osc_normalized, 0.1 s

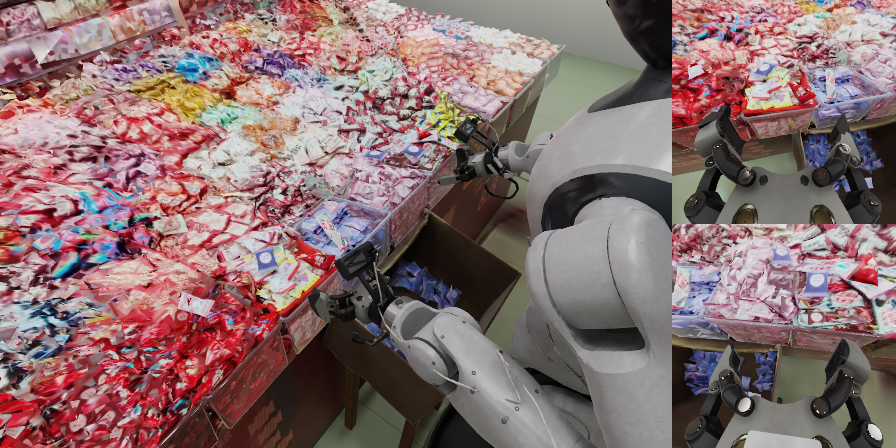R 374 -255 206, 86 10 -50, 10 -99 -1, 121. L 358 232 242, 95 -17 -26, -18 -98 1, 121. Camera 41 650 882, 44 -58 -69, -79 -61 0

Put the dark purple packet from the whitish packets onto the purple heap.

[0.061, -0.020, 0.024, -0.006, 0.117, -0.015, -0.34, 0.000, 0.000, 0.000, 0.000, 0.000, 0.000, -1.00]
